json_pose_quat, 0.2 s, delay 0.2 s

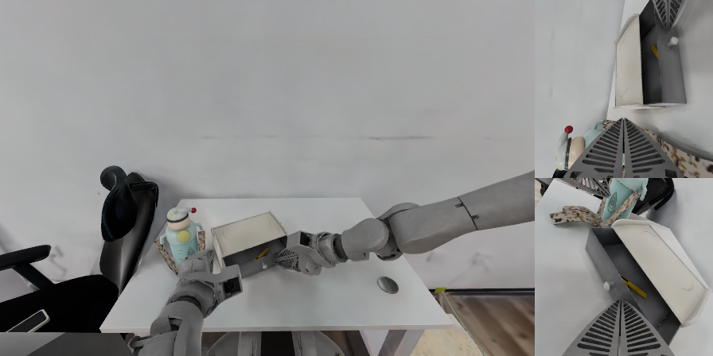R 244 -5 37, 43 61 -67, 89 -16 42, 0. L 202 188 118, 91 10 -40, -38 -18 -91, 0. Base. Camera -243 25 585, 89 0 -46, -1 -100 -1
{"right": {"position": [0.244, -0.005, 0.037], "rotation": [0.072, -0.649, -0.643, -0.400], "gripper": 0.000}, "left": {"position": [0.202, 0.188, 0.118], "rotation": [0.381, -0.659, 0.515, -0.394], "gripper": 0.000}, "base": [0.000, 0.000, 0.000]}

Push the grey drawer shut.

{"right": {"position": [0.285, 0.015, 0.040], "rotation": [0.073, -0.647, -0.643, -0.403]}}
